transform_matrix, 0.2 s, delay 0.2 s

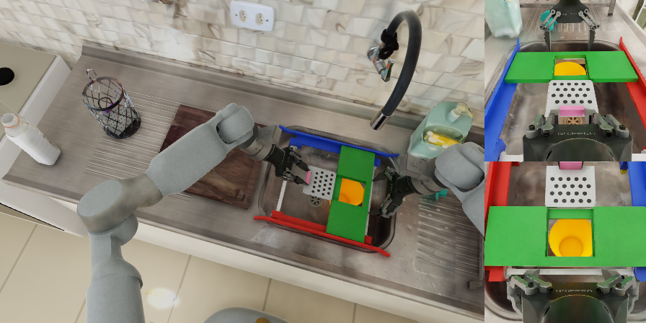R 557 -184 124, 0 32 -95, 100 -1 0, 102. L 560 9 143, -1 -77 -64, -100 1 0, 40. Camera 173 102 1025, 40 11 -91, 27 -96 0
right matrix: 0.009 1.000 -0.001 0.557 0.948 -0.008 0.319 -0.184 0.319 -0.004 -0.948 0.124; gripper: 0.102
left matrix: -0.009 -1.000 -0.007 0.560 -0.640 0.011 -0.768 0.009 0.768 -0.003 -0.641 0.143; gripper: 0.040

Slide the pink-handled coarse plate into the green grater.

right matrix: 0.010 1.000 -0.001 0.557 0.948 -0.009 0.320 -0.184 0.320 -0.004 -0.948 0.123
left matrix: -0.009 -1.000 -0.009 0.559 -0.639 0.012 -0.769 0.000 0.769 -0.001 -0.639 0.143; gripper: 0.000
